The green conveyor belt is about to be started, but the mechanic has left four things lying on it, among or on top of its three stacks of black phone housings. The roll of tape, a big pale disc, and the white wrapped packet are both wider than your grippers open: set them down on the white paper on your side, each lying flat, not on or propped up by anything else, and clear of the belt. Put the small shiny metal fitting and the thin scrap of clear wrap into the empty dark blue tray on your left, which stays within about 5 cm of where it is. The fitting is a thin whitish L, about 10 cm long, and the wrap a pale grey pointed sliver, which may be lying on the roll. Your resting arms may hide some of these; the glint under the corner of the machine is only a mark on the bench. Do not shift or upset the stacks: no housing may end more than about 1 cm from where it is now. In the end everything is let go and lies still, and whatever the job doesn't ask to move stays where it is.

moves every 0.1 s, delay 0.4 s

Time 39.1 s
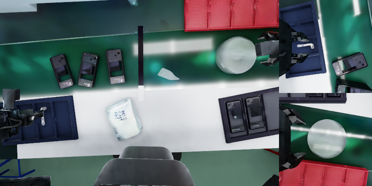C596 R623702275488599498482500598096e613611203 L371694207499600504600501491046e367556186

R495510500 L540500515501513499500
R497507499 L526500509501508499500
R494502499 L526500511501508498500
R491500498 L530500511500511500500
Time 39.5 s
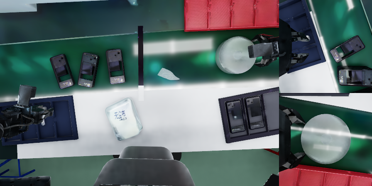C596 R621710275488599498482500598096e609614206 L383694210501600503597500475046e367559186

R487500497 L540499515501512499500
R492500497 L526499511501507498500
R490500497499499502500 L525499511501508498500
R486500496 L530499511501511500500
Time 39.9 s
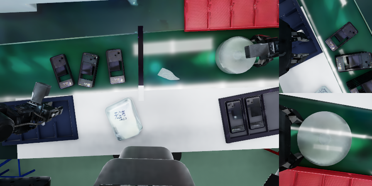C596 R620712275489599498483500599097e608615206 L394694213501600503592500461046e366564186

R482501495499500503500 L541499515502513498500
R487501495 L526499512501508498500
R489501495 L525499512501507499500
R485501495499500502500 L529499513501511500500
